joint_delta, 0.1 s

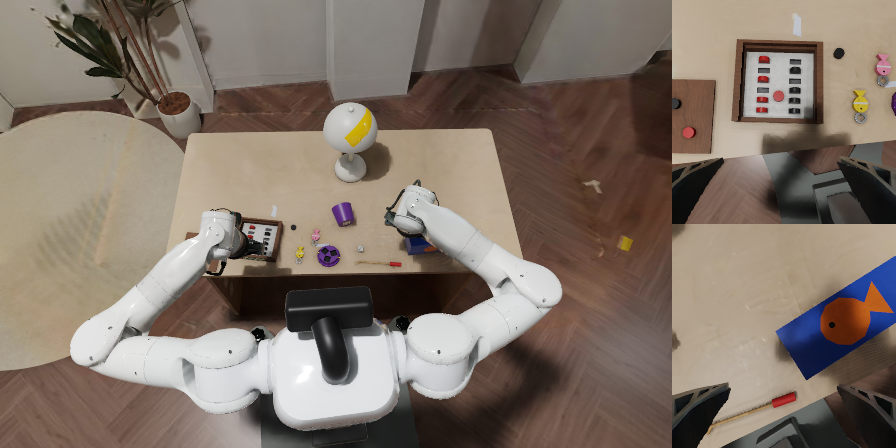R joints -35 -29 29 -114 148 15 -89, 415 -248 157, 26 -12 -96, -47 -88 -1, 85. L joints 52 -20 -48 -124 -145 52 78, 374 240 176, 29 -5 -96, -15 -99 0, 84. Camera -133 0 1251, 47 -3 -88, -6 -100 0

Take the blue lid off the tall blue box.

R546505444530508414499500
